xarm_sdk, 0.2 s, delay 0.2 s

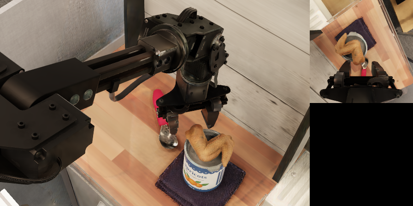R 330 49 124, -4 -1 -100, -89 46 3, 41. Camera 56 -178 638, 40 44 -80, 74 -68 0
arm.set_servo_cartesian([330.3, 49.2, 123.8, 178.2, -1.4, -117.6])
arm.set_gripper_position(695)

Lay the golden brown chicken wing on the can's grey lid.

arm.set_servo_cartesian([311.9, 86.3, 152.1, 179.1, -0.4, -117.4])
arm.set_gripper_position(688)
